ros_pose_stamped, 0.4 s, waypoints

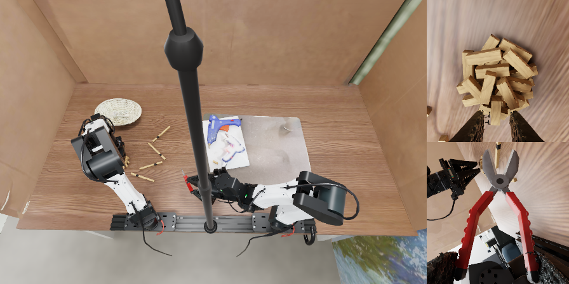R 117 86 128, 27 88 -38, -44 -24 -87, 59. L 278 422 45, -2 -1 -100, 95 32 -2, 21. Camera -173 -12 991, 49 2 -87, 1 -100 -1
right_pose: {position: {x: 0.1169, y: 0.0858, z: 0.1282}, orientation: {x: -0.786, y: 0.268, z: 0.017, w: 0.557}}
right_gripper: {position: 0.0586}
left_pose: {position: {x: 0.2776, y: 0.4218, z: 0.0447}, orientation: {x: -0.582, y: -0.813, z: 0.007, w: 0.005}}
left_gripper: {position: 0.0209}

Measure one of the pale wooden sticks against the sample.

right_gripper: {position: 0.0559}
left_pose: {position: {x: 0.2517, y: 0.3903, z: 0.0738}, orientation: {x: -0.655, y: -0.754, z: -0.053, w: -0.017}}
left_gripper: {position: 0.0256}
